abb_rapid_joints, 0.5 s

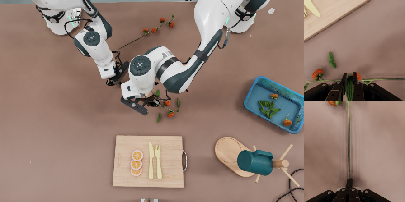R joints 32 23 9 -141 -7 175 -11, 379 -164 14, 11 16 -98, 84 -54 0, 1. L joints -35 50 -15 -69 15 117 -21, 537 -4 126, 1 2 -100, -52 -85 -2, 15. Camera 862 41 1059, -34 -2 -94, 0 100 -2
T_ROB_R: MoveAbsJ [32.0,23.3,8.8,-140.6,-6.6,174.9,-10.9], vmax, fine, tool0;
T_ROB_R: g_MoveTo 1.2;
T_ROB_L: MoveAbsJ [-35.5,49.7,-15.3,-68.8,15.3,116.6,-21.2], vmax, fine, tool0;
T_ROB_L: g_MoveTo 15.0;

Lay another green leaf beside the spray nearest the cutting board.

T_ROB_R: g_MoveTo 0.0;
T_ROB_L: MoveAbsJ [-40.5,68.7,-15.1,-48.2,16.5,115.5,-21.4], vmax, fine, tool0;
T_ROB_L: g_MoveTo 0.1;
